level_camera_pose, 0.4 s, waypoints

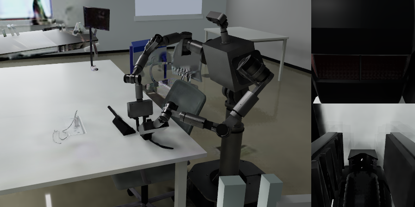R -84 812 1797, 5 99 -11, 91 0 41, 30. L -50 802 1719, -32 61 72, 92 0 40, 46. Camera 840, 0 34 94, 100 0 0
R479703699505599489591500541030 L488701680468561572592500540046

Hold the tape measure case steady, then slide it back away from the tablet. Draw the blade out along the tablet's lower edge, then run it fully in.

R478694702505599490591500541029 L487701679468561572591500541037
